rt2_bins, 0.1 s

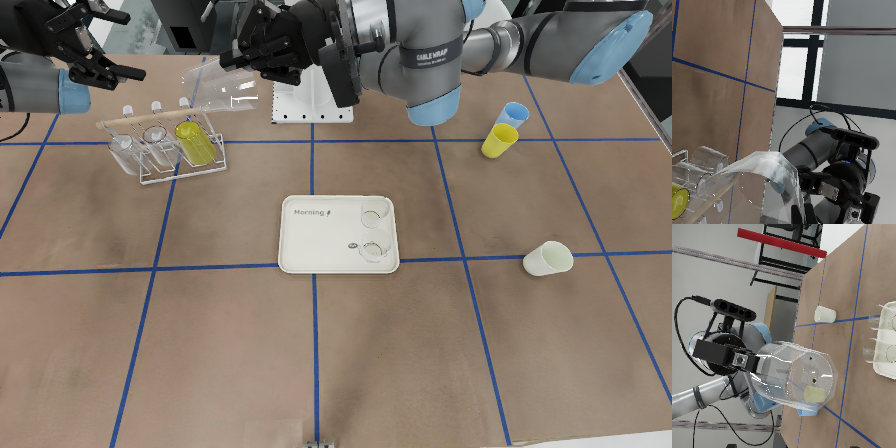R 389 -256 421, 5 97 -24, 12 -24 -96, 78. L 432 -111 435, 1 -95 -31, 14 -30 94, 5. Camera 807 4 704, -41 7 -91, 6 100 5

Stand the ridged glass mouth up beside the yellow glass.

0 127 128 125 123 125 128 29 130 130 124 133 130 129 254
